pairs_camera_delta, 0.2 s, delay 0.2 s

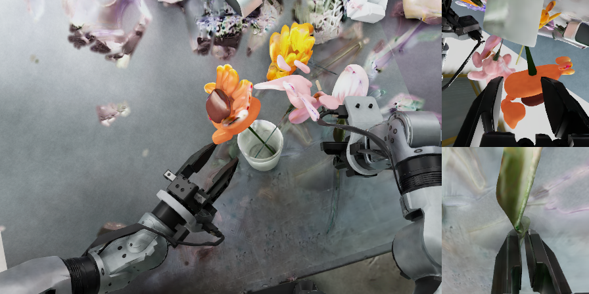R 195 26 839, -17 16 97, 99 4 17, 5. L 1 12 759, 63 -74 24, -74 -48 47, 38. Camera 854, -6 -23 -97

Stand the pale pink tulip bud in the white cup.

R: position x=+1 y=-2 z=-12 rotation rx=-0.1 ry=+0.3 rz=+0.2 grip=-5 | L: position x=-1 y=+1 z=+1 rotation rx=-0.3 ry=+0.0 rz=+0.0 grip=+2
